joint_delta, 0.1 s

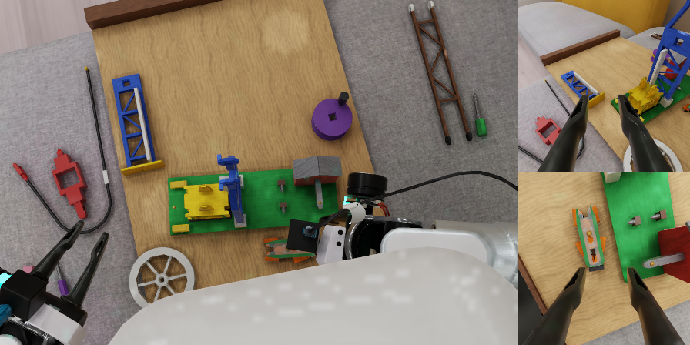R joints -45 -48 76 -26 41 -3 57, 204 -75 84, 21 32 -92, 94 -34 10, 35. L joints 14 56 -10 -18 -41 -15 -3, 252 192 161, 77 -57 -28, -60 -80 0, 25. Camera 163 17 781, 19 -4 -98, -20 -98 0

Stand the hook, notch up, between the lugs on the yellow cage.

R486530508515503500537501 L501511505503492491501499
